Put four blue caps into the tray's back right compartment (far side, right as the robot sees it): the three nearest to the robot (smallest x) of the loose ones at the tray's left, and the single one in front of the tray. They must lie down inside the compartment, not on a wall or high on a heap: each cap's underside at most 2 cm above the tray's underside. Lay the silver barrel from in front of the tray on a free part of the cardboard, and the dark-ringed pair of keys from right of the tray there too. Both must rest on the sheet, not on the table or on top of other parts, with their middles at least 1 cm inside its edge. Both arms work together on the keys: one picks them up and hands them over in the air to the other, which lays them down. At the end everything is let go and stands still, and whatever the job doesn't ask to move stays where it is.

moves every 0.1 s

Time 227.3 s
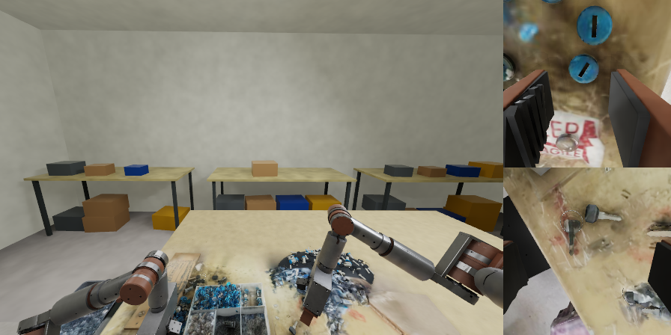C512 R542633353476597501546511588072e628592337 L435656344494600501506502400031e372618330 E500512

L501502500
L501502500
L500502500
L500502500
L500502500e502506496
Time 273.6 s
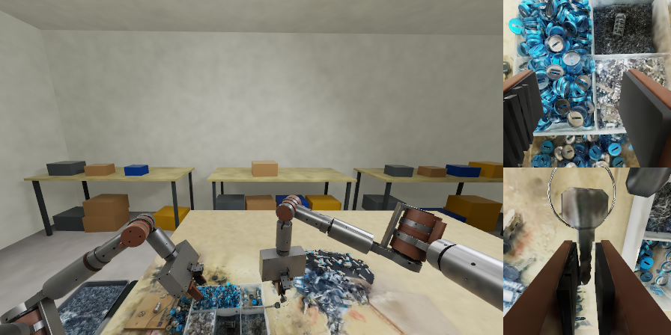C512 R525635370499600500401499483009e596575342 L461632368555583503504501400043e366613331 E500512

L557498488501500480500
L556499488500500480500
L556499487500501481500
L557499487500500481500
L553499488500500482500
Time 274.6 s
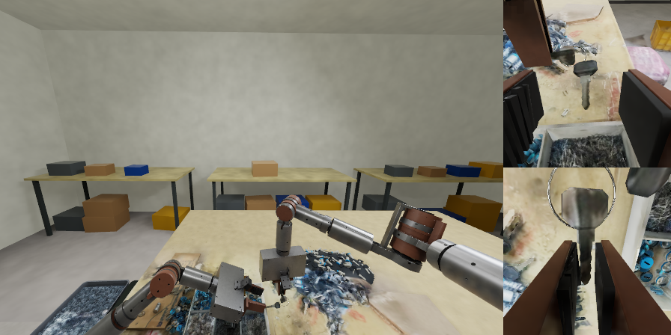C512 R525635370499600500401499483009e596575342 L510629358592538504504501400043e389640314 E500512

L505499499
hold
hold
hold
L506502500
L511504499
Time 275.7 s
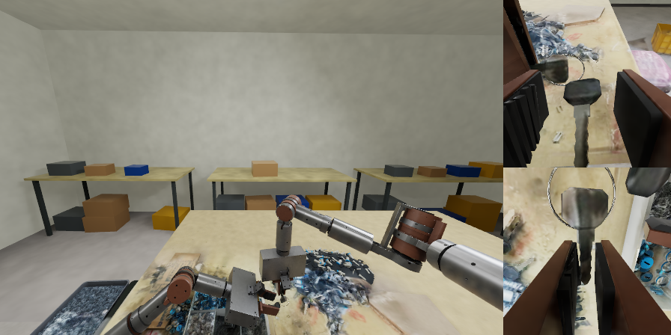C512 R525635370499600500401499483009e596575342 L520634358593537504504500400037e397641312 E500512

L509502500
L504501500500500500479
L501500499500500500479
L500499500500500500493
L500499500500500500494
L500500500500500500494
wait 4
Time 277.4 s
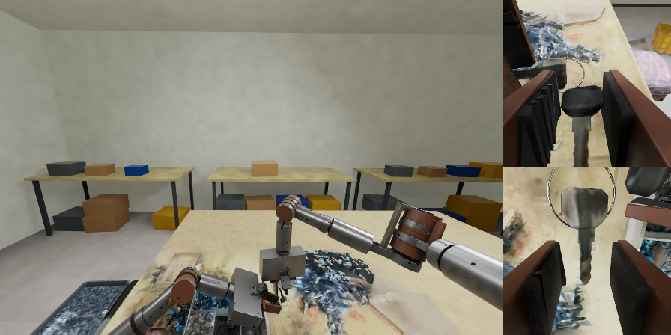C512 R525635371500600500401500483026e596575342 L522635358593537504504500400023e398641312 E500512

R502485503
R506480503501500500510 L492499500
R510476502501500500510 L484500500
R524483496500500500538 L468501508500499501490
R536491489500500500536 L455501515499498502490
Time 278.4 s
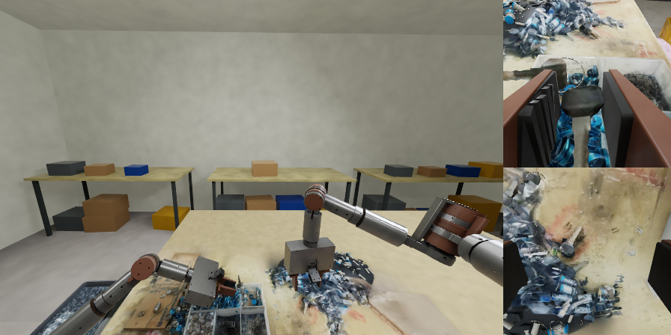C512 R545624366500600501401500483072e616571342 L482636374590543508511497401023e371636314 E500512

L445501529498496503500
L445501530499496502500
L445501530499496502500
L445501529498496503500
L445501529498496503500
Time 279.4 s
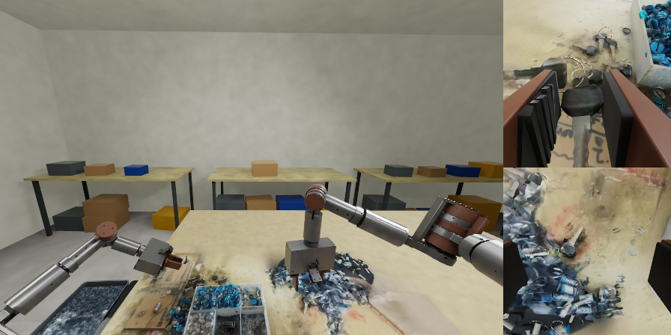C512 R545624366500600501401500483072e616571342 L424639405584552517525492403023e350619319 E500512

L469512520499498501500
L483520514
L495527509
L500523505
L501517503
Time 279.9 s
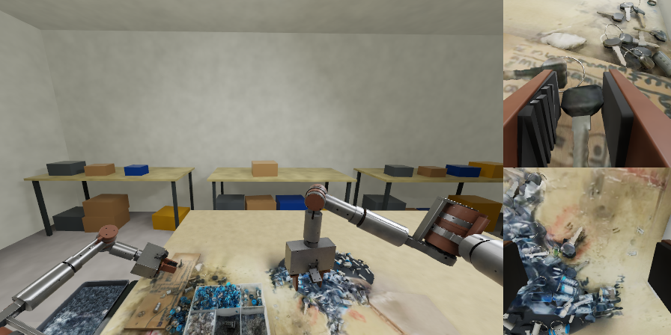C512 R545624366500600501401500483072e616571342 L417650411583553518526492404023e351617321 E500512

L500512501
L500508500
L500503500500500500514
L500500500500500500514
hold
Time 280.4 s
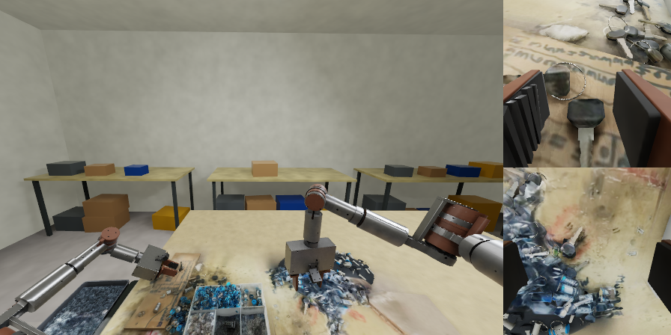C512 R545624366500600501401500483072e616571342 L417652411583553518526492404036e353617321 E500512

hold
hold
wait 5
L498494499
L495488498
L489477496501500504523
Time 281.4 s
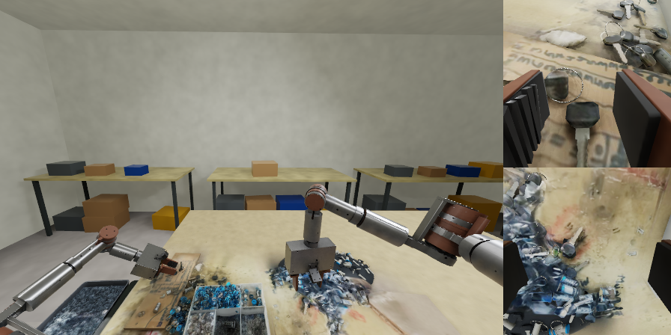C512 R545624366500600501401500483072e616571342 L416649410583554518526492404045e351616321 E500512

L484467494501500507523
L484471493502500510517
L485476492503500512513
L490484494502501509500
L494490497502501505500
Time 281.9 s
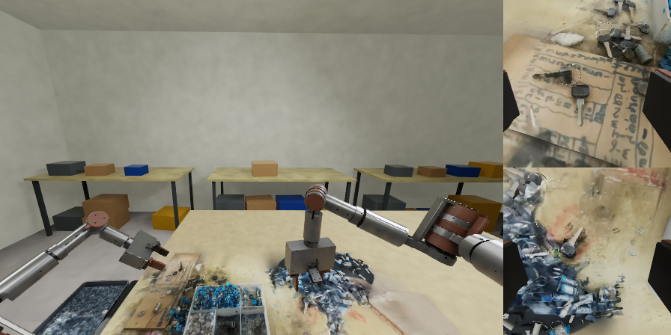C512 R545624366500600501401500483072e616571342 L409636407573566519526499404071e343610320 E500512

L497495499
hold
hold
hold
hold
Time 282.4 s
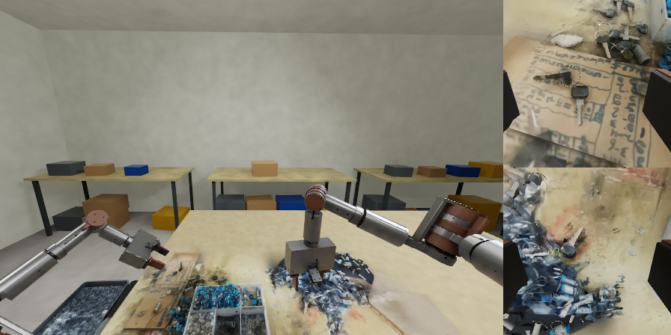C512 R545624366500600501401500483072e616571342 L409635406572566520526501403071e342609320 E500512

hold
hold
hold
hold
hold
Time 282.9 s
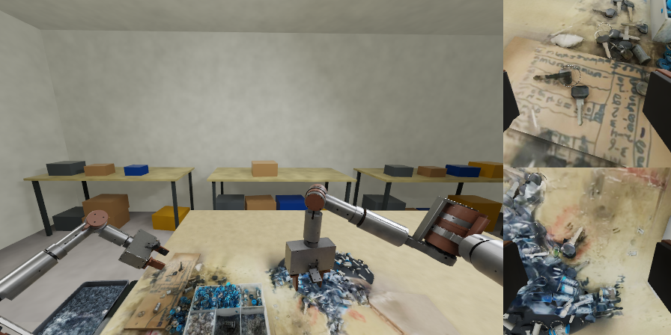C512 R545624366500600501401500483072e616571342 L409635406572566520526501403071e342609320 E500512

hold
hold
hold
hold
hold
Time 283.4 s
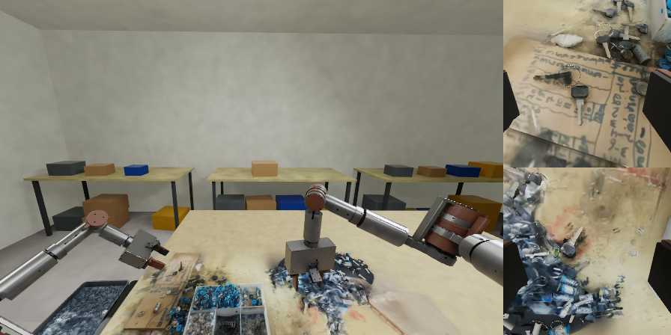C512 R545624366500600501401500483072e616571342 L409635406572566520526501403071e342609320 E500512

done
